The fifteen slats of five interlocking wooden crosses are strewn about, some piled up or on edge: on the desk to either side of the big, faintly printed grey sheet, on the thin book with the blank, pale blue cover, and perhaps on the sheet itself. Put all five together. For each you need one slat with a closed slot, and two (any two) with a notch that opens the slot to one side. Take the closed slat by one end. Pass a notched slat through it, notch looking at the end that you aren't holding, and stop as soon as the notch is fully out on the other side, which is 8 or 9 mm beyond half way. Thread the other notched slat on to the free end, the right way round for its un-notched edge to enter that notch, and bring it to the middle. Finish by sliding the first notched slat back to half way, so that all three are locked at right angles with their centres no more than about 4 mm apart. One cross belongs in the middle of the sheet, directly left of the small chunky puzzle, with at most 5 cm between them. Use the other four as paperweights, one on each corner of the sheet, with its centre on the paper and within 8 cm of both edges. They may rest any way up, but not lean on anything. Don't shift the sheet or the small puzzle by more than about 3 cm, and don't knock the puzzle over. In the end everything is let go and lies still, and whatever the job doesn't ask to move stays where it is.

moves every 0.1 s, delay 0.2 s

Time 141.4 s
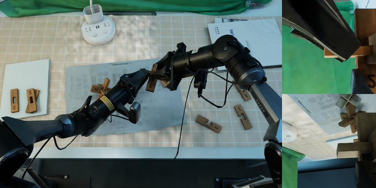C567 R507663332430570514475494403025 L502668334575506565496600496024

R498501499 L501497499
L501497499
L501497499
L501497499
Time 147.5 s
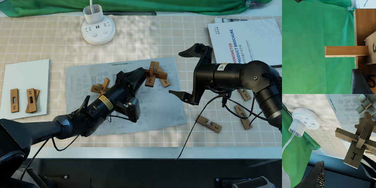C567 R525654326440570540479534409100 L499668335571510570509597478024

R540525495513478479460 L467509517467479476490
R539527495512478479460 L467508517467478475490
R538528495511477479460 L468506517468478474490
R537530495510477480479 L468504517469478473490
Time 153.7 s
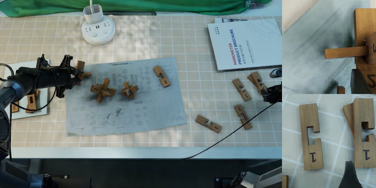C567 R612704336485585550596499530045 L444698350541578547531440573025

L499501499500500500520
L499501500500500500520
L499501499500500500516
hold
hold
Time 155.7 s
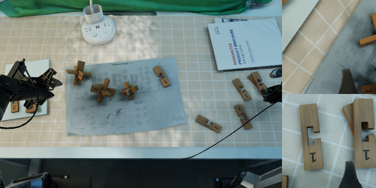C567 R612704336485585550595499530045 L424689329517589542571459557043

L454505470497523533500
L462509480498518527500
L468514489498515521500
L478517499500510514500
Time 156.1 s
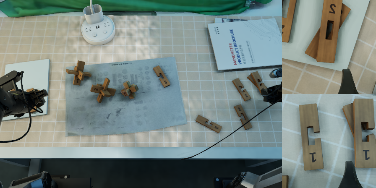C567 R612704336485585550595499530045 L410693319496593538593490535043

L486520504500506508500
L492514505500503505500
L495506503500501503500
L497501502
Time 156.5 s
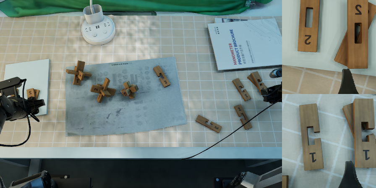C567 R612704336485585550595499530045 L405699318489592538596500528043

L498500501
hold
hold
hold
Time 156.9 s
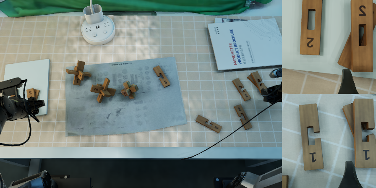C567 R612704336485585550595499530045 L404699319488592538596501527043

hold
hold
hold
hold
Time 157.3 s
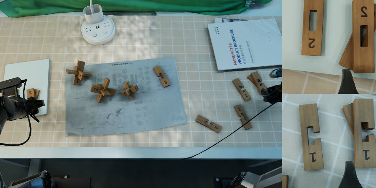C567 R612704336485585550595499530045 L404699319488592538596502527043

R499507503 L500506504501500499500
R499512506 L500511507
R499514507500501501500 L499512508502500499500
R499516507 L500511507
R500515507 L500509506
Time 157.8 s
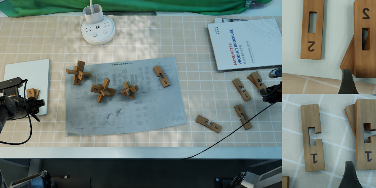C567 R611705337484585550595500530045 L404702320488592538596501527043

R500514506 L500508504
R500513506 L500508504
R500510505 L501505502
R500510504 L501505502
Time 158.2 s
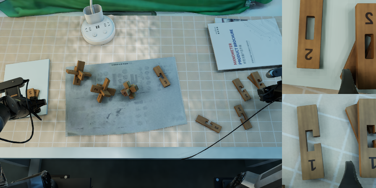C567 R611708339484585551596500530045 L403705322488591539596501527043

R500510505 L501505502
R500509504 L501505502
R500508504 L501504502
R501506503 L501502501
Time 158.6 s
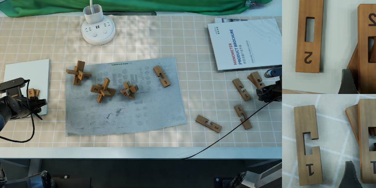C567 R611710340484585551596500529045 L403706323488591539596501528043

R501505502
R502505502
R502505502
R501504502
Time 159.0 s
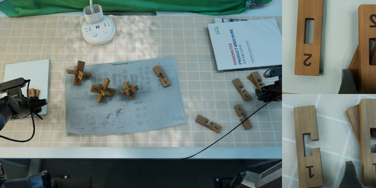C567 R611711340484585550596500529045 L403707323488591539596501527043

R501501501
hold
hold
R500500501500500500460 L500500500500499500460
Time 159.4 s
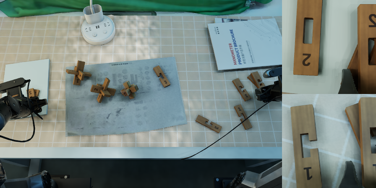C567 R611712340485585550596500529045 L403707323488591539596500528043

R500500501500500500460 L500500500500499500460
R500500500500500500471 L500500500500500500472
R500500500500500500477 L500500500500500500476
R500500500500500500477 L500500500500501500476
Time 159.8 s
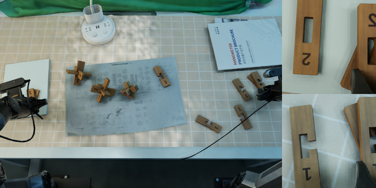C567 R611712340485585551596500529024 L403707323488591539596500528024

R500500500499500500477 L500500500500500500476
hold
hold
hold
hold
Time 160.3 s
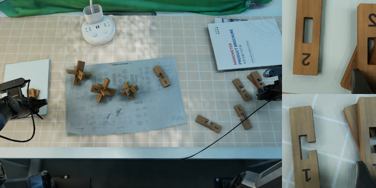C567 R611712341485585550596500529024 L403707323488591539596500528024

hold
R498491500500499500490 L501491501
R497482500501499501490 L502483501
R489468497502498501490 L511470501501501497490
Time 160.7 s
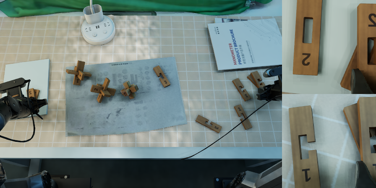C567 R611712341485585550596500529024 L403707323488591539596500528024

R482457495503496502490 L519459501502502495490
R466457488503494503490 L537459499503505489490
R453463482503492505490 L552464497503506484490
R440468475505489506490 L566468495503508479490
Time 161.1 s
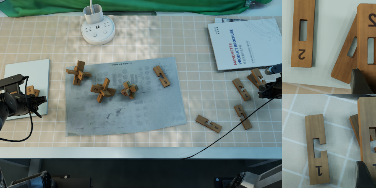C567 R606701339482584551595501532024 L408697322493591540596495527024

R433470471506488507490 L574469495504510476490
R430470470508487508490 L576466493504512474490
R430469470509486509490 L576463492504513473490
R430469469511486509490 L575460490504513472490
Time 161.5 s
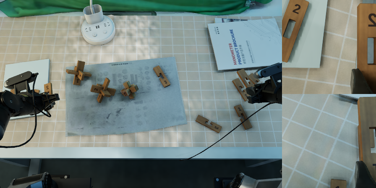C567 R586691331470580552590505544024 L430688320519589542594471518024

R431469467512486509490 L575458488505514472490
R432470465513485510490 L574456486504514471490
R432470464513484511490 L573455484504515471490
R433468462514483512490 L572452482503515470490
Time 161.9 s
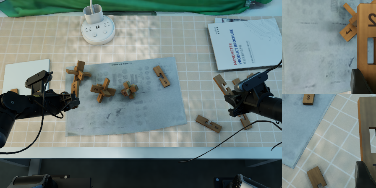C567 R563681321455570555581507558024 L453677316550577540582443506024

R435467460514482513490 L571450481502516470490
R440467460514482514490 L568447479502517470490
R444467461513483514490 L567446478501517470490
R451471469511486512490 L560450478499516472490
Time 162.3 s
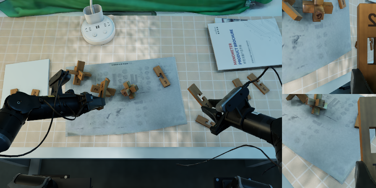C567 R541672309436555553567506574024 L475664310577556530560420495024

R456474476509488510490 L554453479499515474490
R464479487506494508490 L540461483499512479490
R470483496504498506490 L530468486500509484490
R478486501502501504490 L518477491500506490490
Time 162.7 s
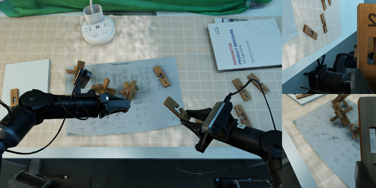C567 R525664299422543545552504586024 L492652303593534517536407491024

R483487504502502504490 L510484494501504494490
R491490505501503503490 L505489496502503496490
R496493504501502502490 L503491497502503497490
R499496504 L503491497502503497490
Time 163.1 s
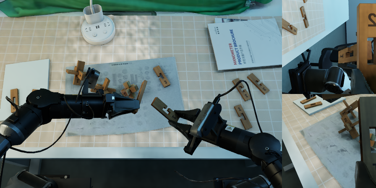C567 R518660299421539546551502586024 L496648302595528514529405491024

R500497503 L503491496501503497490
R500498502 L502492497501502498490
R500497502 L502495498
R500498502 L501497499
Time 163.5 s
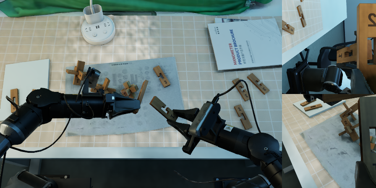C567 R518660299421539546551502586024 L496647302596526512527404490024

R500498502
hold
hold
hold
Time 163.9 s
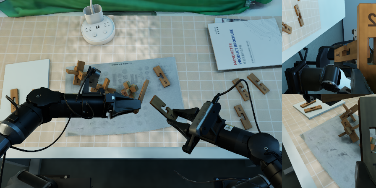C567 R518659299420538547552503586024 L497646301596526512527404489024

hold
R498500501
R495500503499500501490
R493500504
R492500504
R492499503
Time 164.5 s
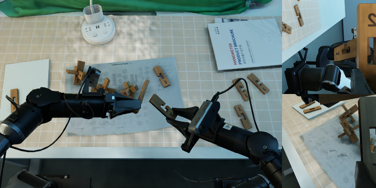C567 R517659301420538547552505585024 L497646301596526512527404489024

R492498502
R493498502
R494498501
R494498501
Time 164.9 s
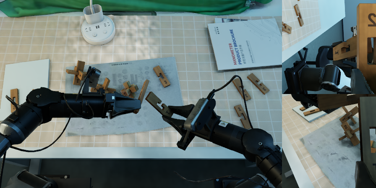C567 R515659302420538547552505585024 L497646301596526512527404489024

R494498501
R495500501
R495501500
R495502499
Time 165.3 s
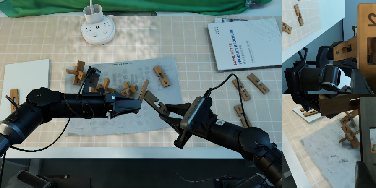C567 R513658302420538547552504585024 L497646301596526512527404489024

R495502498
R495503495
R495503493 L500501498
R495503491 L501501497
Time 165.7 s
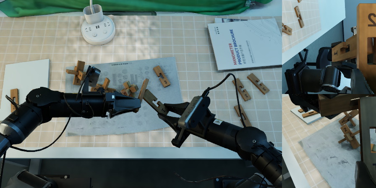C567 R512659303421538549554505584024 L496646302596526513527404489024

R495503489500497500490 L501500497
R495503488499496500490 L501500496
R495504488499495499490 L501500496
R496504488499495499490 L501500496
